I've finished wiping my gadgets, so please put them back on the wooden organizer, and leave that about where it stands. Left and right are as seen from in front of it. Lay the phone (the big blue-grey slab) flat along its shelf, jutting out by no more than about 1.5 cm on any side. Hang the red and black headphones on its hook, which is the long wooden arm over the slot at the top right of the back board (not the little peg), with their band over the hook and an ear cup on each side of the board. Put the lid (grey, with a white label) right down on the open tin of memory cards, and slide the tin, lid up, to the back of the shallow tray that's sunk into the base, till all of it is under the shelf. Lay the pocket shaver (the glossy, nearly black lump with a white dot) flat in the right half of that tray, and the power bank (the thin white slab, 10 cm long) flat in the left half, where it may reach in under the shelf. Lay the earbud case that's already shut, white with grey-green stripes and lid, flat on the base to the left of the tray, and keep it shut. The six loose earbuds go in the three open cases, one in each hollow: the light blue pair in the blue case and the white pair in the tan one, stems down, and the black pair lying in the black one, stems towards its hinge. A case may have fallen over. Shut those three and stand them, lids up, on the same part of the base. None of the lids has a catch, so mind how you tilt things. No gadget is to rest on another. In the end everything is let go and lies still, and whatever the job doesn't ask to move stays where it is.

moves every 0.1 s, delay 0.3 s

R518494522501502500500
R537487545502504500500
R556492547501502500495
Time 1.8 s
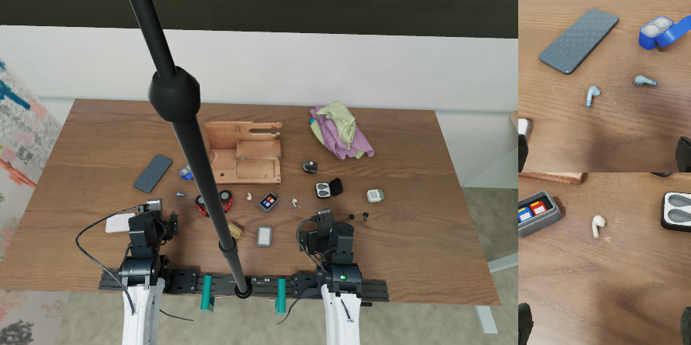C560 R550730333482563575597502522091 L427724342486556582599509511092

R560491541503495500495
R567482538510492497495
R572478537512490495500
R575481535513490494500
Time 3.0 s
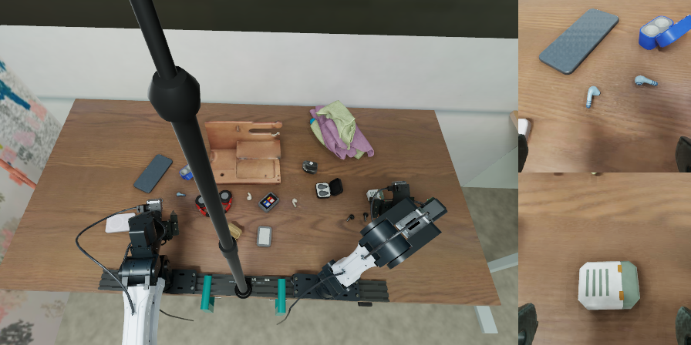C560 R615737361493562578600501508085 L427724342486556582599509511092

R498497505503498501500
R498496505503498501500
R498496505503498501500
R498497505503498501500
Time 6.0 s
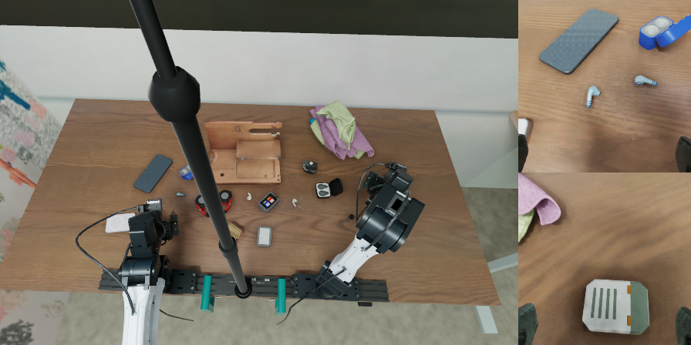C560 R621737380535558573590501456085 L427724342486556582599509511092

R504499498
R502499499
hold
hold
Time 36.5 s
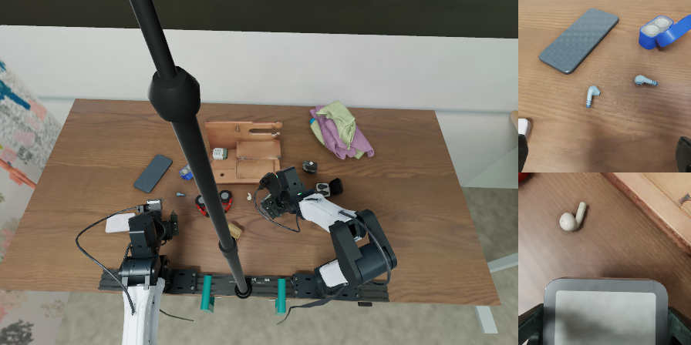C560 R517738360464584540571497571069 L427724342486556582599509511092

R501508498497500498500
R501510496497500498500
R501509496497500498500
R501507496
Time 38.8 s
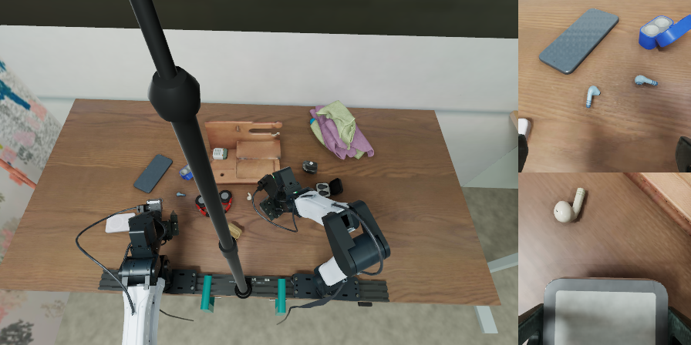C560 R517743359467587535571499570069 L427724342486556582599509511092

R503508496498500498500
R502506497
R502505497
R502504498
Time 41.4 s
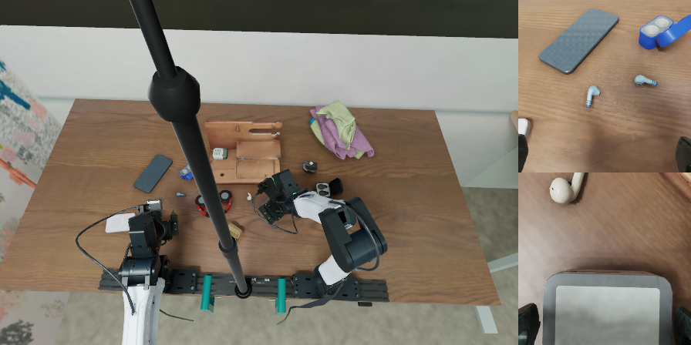C560 R518747357469589532571500570082 L427724342486556582599509511092

R499501501
R499504500
R500507500
R500507499
R499505501501499501500
R496502505502499502500
R497501505
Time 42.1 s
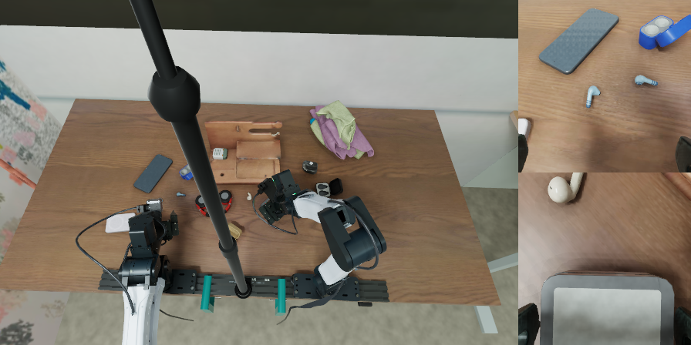C560 R518748357469589532571500570082 L427724342486556582599509511092

R498501503
R498500503
R498499503
R498499503
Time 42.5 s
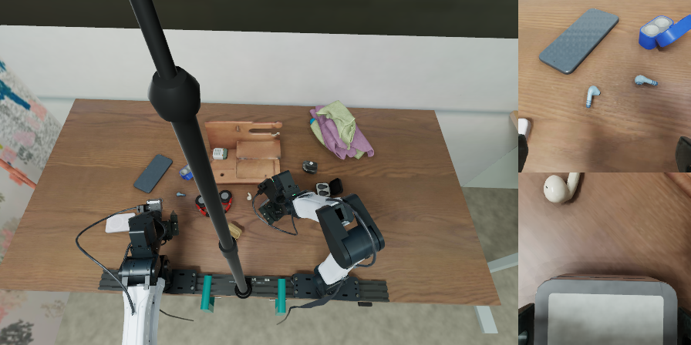C560 R518749358468589533571499570082 L427724342486556582599509511092

R497499503
R497499502
R498499501
R498499501
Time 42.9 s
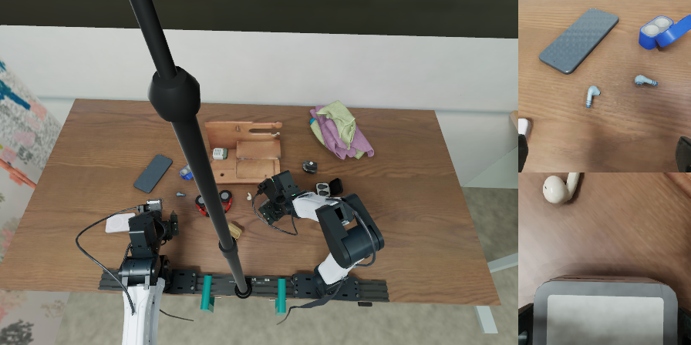C560 R518749358468589533571499570082 L427724342486556582599509511092

R498499501
hold
hold
hold
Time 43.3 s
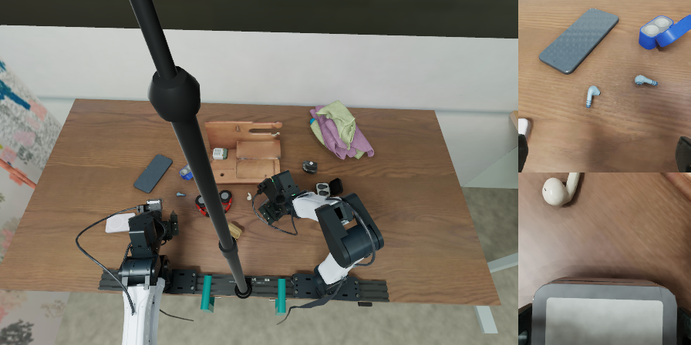C560 R518749359468589534571499571082 L427724342486556582599509511092

R499499500500500501495
R500499500500500501495
R500499500500500500490
R500499500500500500490
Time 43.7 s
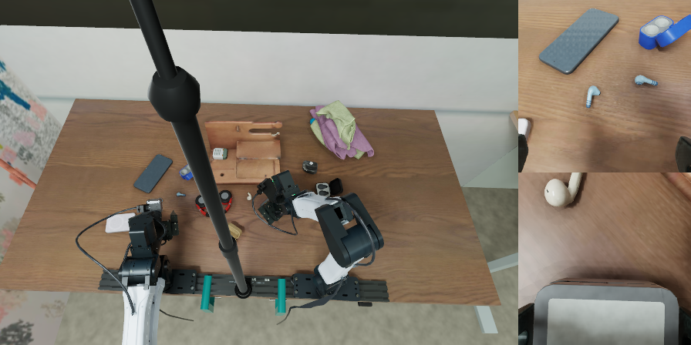C560 R517749359467588533571499571081 L427724342486556582599509511092

R500499500501500500490
R500499501501500500490
R501499500500500500495
R501500500500501500495
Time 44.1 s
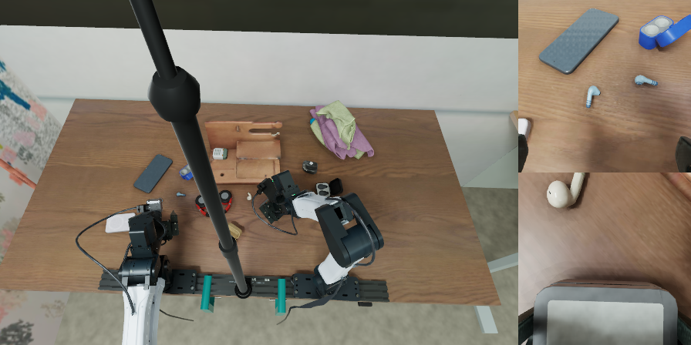C560 R517749358467588533570500571070 L427724342486556582599509511092

R497476506503500501495
R494452512506500503505
R489448533507515503500
R482452556508529502500
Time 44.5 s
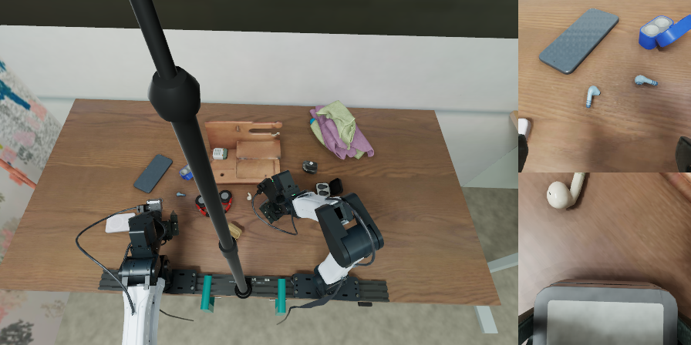C560 R517749358467589533570500571070 L427724342486556582599509511092

R485468563504543501500
R491483562500551501500
R496498557500554501500
R497504555502554502500
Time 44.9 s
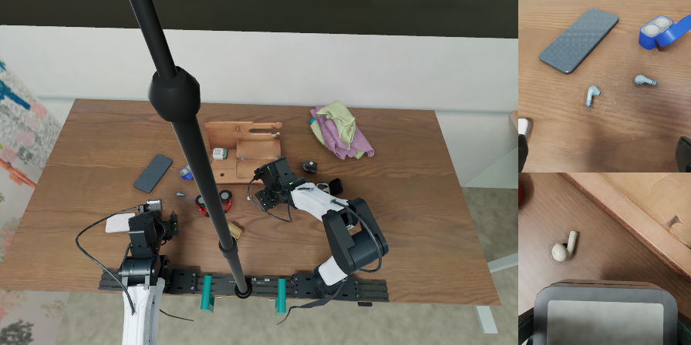C560 R513736368470587540579499562070 L427724342486556582599509511092

R504513540502540501500
R510518529501526500500
R511510518502515500500
R506501515503509500500
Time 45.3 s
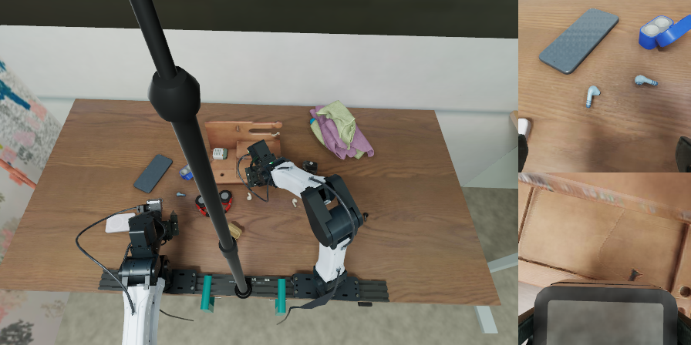C560 R509737384490588546598501520070 L427724342486556582599509511092

R505493514504507500500
R504493513504506499500
R505494512504505499500
R505495511504505499500
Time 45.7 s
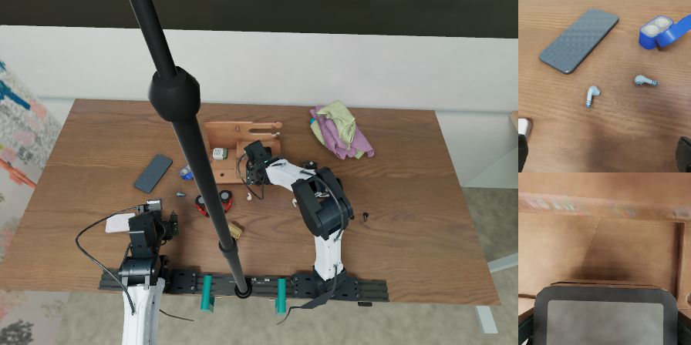C560 R510742386495589545600501508070 L427724342486556582599509511092

R505496509503504499500
R503497506502502499500
R501498504
hold
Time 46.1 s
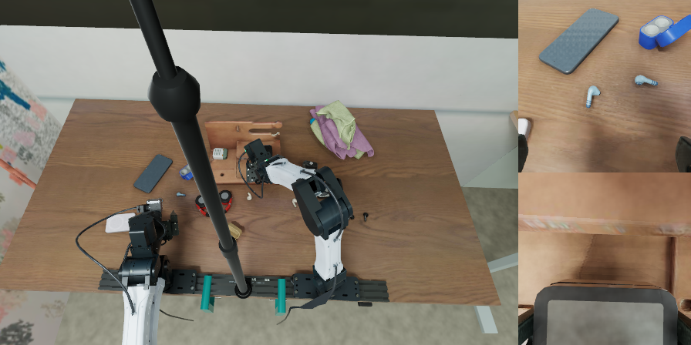C560 R511741389497588548600501504070 L427724342486556582599509511092

hold
hold
hold
R501503507502500500500
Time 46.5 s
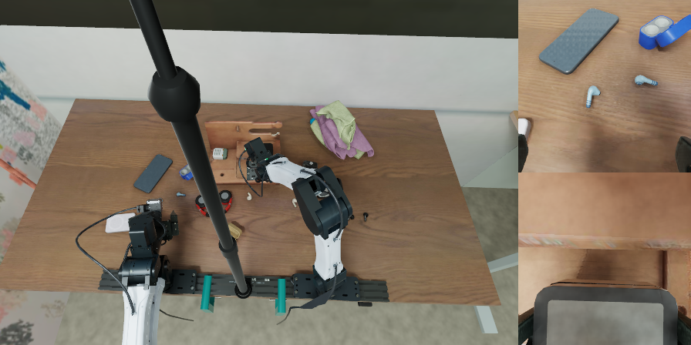C560 R511740390498587549600500503070 L427724342486556582599509511092

R501506513504500499500
R502507516504501499500
R502506510502500498500
R501503509502499498500
R499502509503498499500
R499502509503498500500
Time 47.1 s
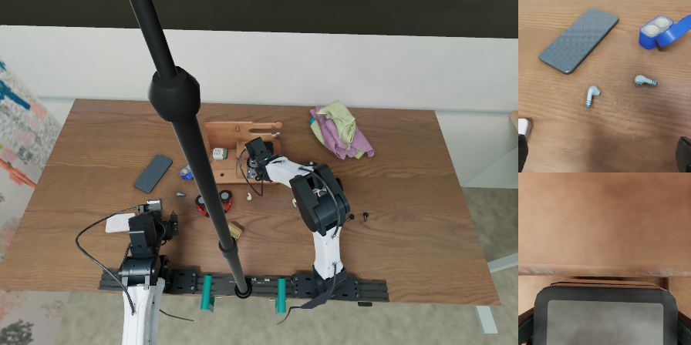C560 R511742394499586552600500501070 L427724342486556582599509511092

R500502505
R500505503
R499506502
R499508502500498498500
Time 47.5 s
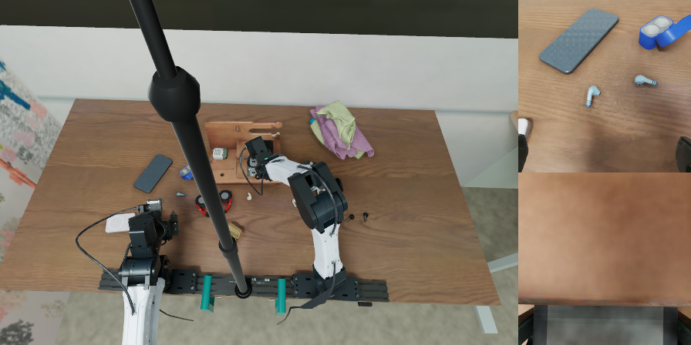C560 R511743396499584554600500501070 L427724342486556582599509511092

R500506501
R500503501
hold
hold
